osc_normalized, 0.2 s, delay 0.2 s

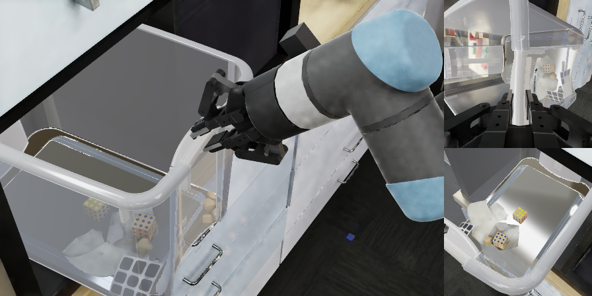R 644 13 281, 70 6 -71, -71 -7 -70, 15. Camera 326 479 855, 37 -58 -73, -84 -54 0

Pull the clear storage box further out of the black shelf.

[-0.020, 0.003, -0.005, 0.000, 0.000, 0.000, 1.00]
